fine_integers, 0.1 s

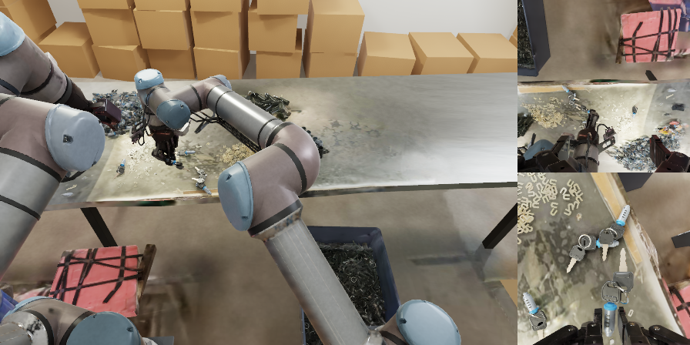R 620 289 86, 0 0 -100, -93 38 0, 20. L 374 355 423, 49 -3 -87, 2 100 -2, 88. Camera -212 31 873, 69 -4 -72, -5 -100 0
61994,28892,8625,-17541,26019,-30,1978,37391,35489,42318,225,26312,-294,8759

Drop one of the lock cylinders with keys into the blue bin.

61746,26585,8726,-17228,26228,-31,0,37391,35490,42319,226,26312,-293,8760
